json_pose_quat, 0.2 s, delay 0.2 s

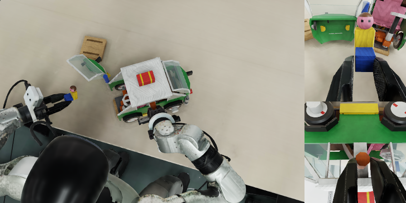R 274 -47 126, 52 40 -75, -62 79 -1, 16. L 214 209 96, 74 -62 -26, -59 -78 18, 22. Camera 55 -128 928, 28 11 -95, 36 -93 0
{"right": {"position": [0.274, -0.047, 0.126], "rotation": [0.335, -0.308, 0.883, 0.112], "gripper": 0.016}, "left": {"position": [0.214, 0.209, 0.096], "rotation": [0.258, 0.769, -0.202, 0.549], "gripper": 0.022}}

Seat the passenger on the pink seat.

{"right": {"rotation": [0.335, -0.308, 0.884, 0.111], "gripper": 0.000}, "left": {"position": [0.227, 0.165, 0.081], "rotation": [0.303, 0.681, -0.264, 0.612], "gripper": 0.000}}
